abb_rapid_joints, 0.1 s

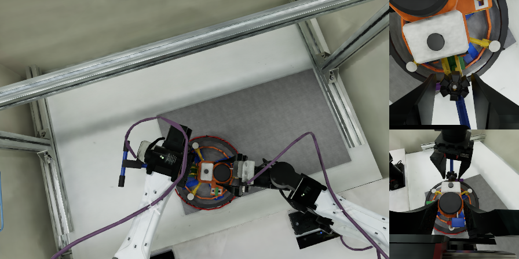R joints 41 72 28 27 -25 -8, 232 -13 151, 38 89 -27, 92 -38 3, 62. L joints -34 107 92 -75 0 -87, 272 86 131, 2 -1 -100, -81 59 -2, 51. Camera 233 70 956, 18 -5 -98, -28 -96 0
T_ROB_R: MoveAbsJ [40.9,72.1,28.2,27.0,-25.3,-8.3], vmax, fine, tool0;
T_ROB_R: g_MoveTo 62.0;
T_ROB_L: MoveAbsJ [-33.9,107.3,92.2,-74.9,-0.3,-87.4], vmax, fine, tool0;
T_ROB_L: g_MoveTo 51.0;

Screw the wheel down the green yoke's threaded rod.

T_ROB_R: MoveAbsJ [40.9,72.1,28.2,27.1,-25.3,-8.3], vmax, fine, tool0;
T_ROB_R: g_MoveTo 21.4;
T_ROB_L: MoveAbsJ [-33.1,107.4,92.6,-75.5,0.0,-86.6], vmax, fine, tool0;
T_ROB_L: g_MoveTo 50.7;
